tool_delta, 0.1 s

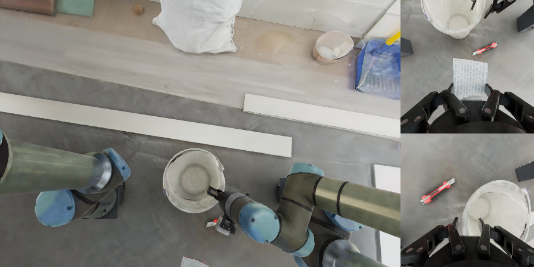R 72 727 -60, -22 97 13, -86 -25 44, 56. L -28 632 -316, 0 100 0, 98 0 -22, 80. Camera 884, 0 97 24, 100 0 0

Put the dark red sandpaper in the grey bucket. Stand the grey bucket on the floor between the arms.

R500500486500500500499 L500500500500500500486
